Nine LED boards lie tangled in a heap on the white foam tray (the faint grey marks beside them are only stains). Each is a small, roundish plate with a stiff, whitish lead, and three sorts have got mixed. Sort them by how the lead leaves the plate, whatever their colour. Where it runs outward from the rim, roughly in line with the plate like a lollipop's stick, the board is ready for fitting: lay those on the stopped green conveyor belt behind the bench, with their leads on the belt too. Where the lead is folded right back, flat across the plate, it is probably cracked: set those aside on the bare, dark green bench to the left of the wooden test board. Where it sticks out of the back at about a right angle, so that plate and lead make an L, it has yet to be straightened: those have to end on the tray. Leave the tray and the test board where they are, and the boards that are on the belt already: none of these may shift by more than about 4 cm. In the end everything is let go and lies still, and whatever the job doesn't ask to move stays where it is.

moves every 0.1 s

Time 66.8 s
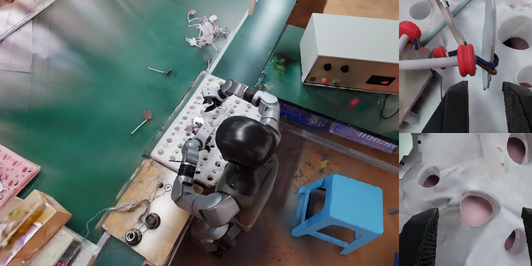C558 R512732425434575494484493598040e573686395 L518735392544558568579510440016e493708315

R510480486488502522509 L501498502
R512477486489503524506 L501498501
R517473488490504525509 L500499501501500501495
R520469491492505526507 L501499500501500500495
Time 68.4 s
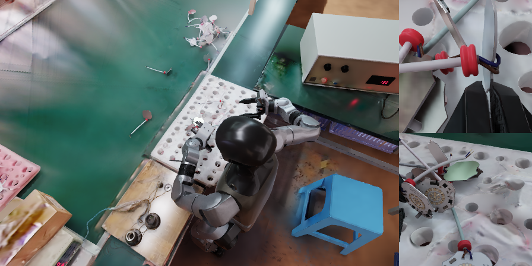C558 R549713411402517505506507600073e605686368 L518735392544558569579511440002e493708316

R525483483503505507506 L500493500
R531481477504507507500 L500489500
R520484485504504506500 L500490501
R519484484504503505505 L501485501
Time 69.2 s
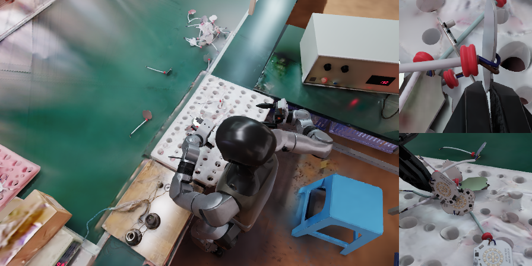C558 R563705399401506515515501599082e610683352 L518728392544558569579511440002e491706317

R507493495 L500488500
R504495498 L499485501
R505497499 L499484501
R505497499 L499486501
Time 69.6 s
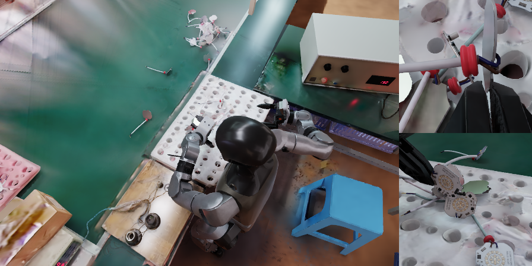C558 R564704397401504515515500599082e610683350 L518724392544558569579511440002e491704318

R505497499 L500488501
R503498500 L500489501
L500490501
L500490501
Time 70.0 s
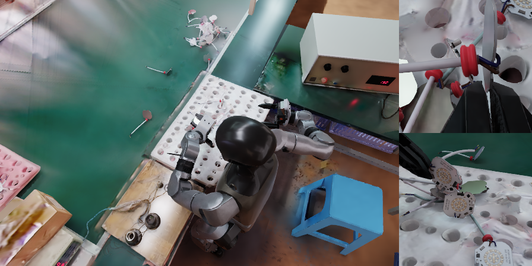C558 R565704397402504517517500599082e610682350 L518721392543558569579511440002e490703319

L500490501
L501492501
L501494501
L500496501
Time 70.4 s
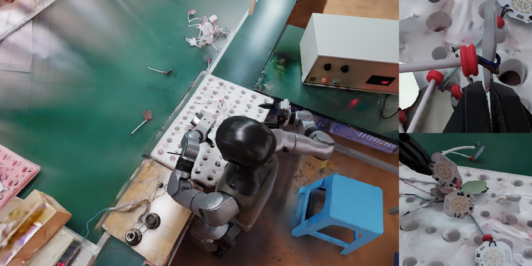C558 R565704397402504517517500599082e610682350 L518720392544558568579511440002e490703319

L500496501
L500496501
L500497501
hold
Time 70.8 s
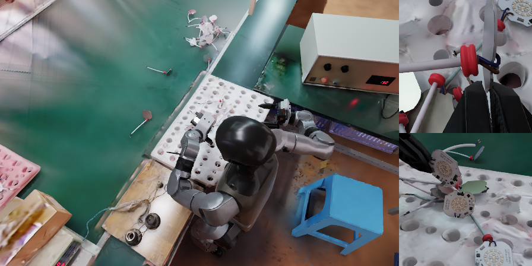C558 R565704397402504517517500599082e610682350 L518719392544558569579511440002e490702319

hold
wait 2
L507502486499506498500
L515504473499511497500
L520505466499515496500
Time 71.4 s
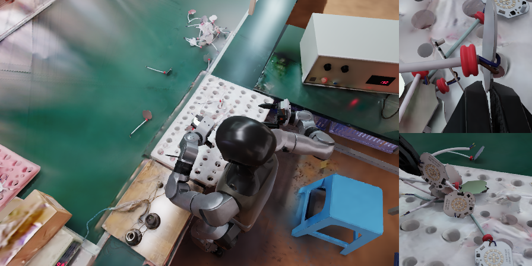C558 R565704397402504517517500599082e610682350 L520719387550558565575509435002e488703316

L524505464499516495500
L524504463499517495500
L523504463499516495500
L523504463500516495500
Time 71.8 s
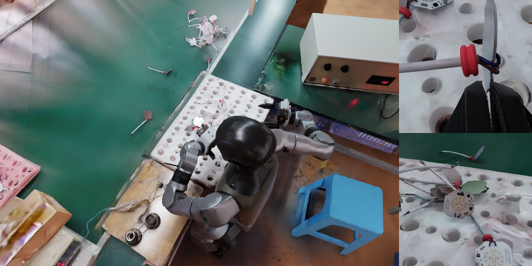C558 R565704397402504517517500599082e610682350 L527721375564556554562504422002e486705309

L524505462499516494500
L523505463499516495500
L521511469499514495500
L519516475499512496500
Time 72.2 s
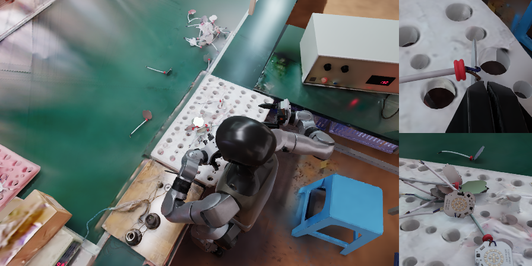C558 R565704397402504517517500599082e610682350 L534723364575551541548500412000e486707303

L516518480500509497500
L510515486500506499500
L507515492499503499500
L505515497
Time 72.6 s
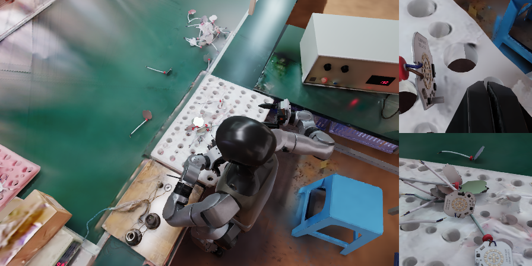C558 R565704397402504517517500599082e610682350 L537728360579550536542499409000e487709300

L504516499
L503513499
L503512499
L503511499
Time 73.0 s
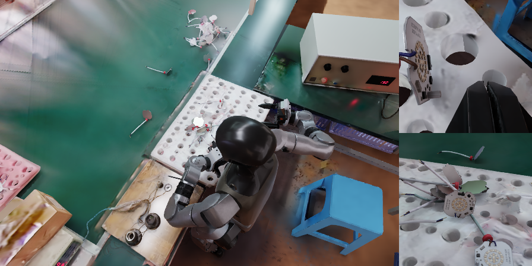C558 R565704397402504517517500599082e610682350 L538731360579550536542498409000e488710300

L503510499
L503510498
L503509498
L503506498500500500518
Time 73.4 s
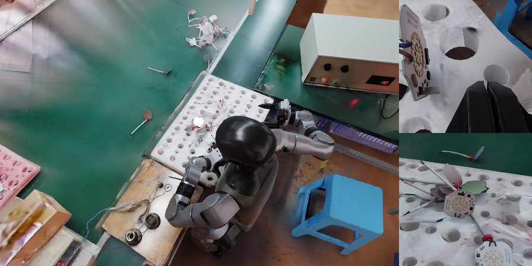C558 R565704397402504517517500599082e610682350 L538734360579550536542498409003e489711300

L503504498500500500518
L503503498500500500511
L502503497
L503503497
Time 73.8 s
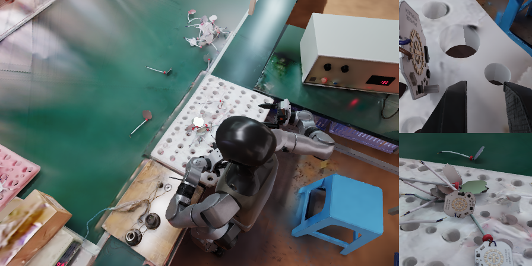C558 R565704397402504517517500599082e610682350 L538734360579550536542499409017e489711299

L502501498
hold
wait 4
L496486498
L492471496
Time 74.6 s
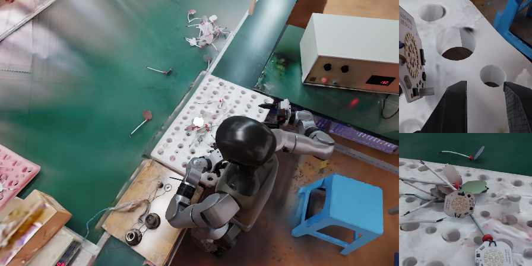C558 R565704397402504517517500599082e610682350 L539734360579550536542499409017e489711299

L481459498499500501500
L475455500499500502500
L470467511498498504500
L469480519498497506500
